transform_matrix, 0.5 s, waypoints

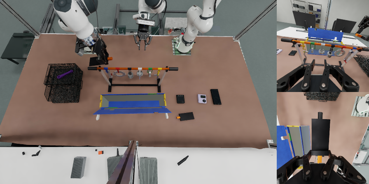R 444 -178 431, -1 18 -98, -100 -5 0, 67. L 298 52 357, 83 -5 -55, 2 -99 12, 39. Camera 868 27 1050, -31 0 -95, -1 100 0
right matrix: 0.052 -0.999 -0.009 0.444 -0.981 -0.053 0.185 -0.178 -0.185 -0.001 -0.983 0.431; gripper: 0.067
left matrix: 0.552 0.018 0.834 0.298 0.107 -0.993 -0.049 0.052 0.827 0.116 -0.550 0.357; gripper: 0.039

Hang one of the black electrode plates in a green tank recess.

right matrix: 0.026 -1.000 0.000 0.291 -0.879 -0.022 0.476 -0.086 -0.476 -0.013 -0.879 0.360; gripper: 0.027
left matrix: 0.691 0.247 0.679 0.287 0.516 -0.827 -0.223 0.044 0.507 0.505 -0.699 0.375
